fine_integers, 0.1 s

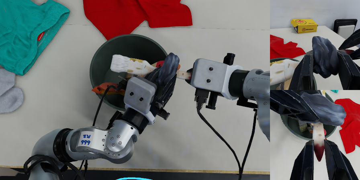R 318 -98 239, 33 65 -69, 94 -14 31, 14. L 316 -46 245, 86 -50 -9, -48 -86 19, 29. Camera 92 17 842, 30 0 -95, 5 -100 2
31783,-9769,23884,-19091,-18685,-10925,1390,31587,-4627,24507,19906,-3449,17348,2942

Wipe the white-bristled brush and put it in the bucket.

31712,-9722,23889,-19013,-18680,-10953,0,31689,-4282,24199,19966,-3467,17324,0
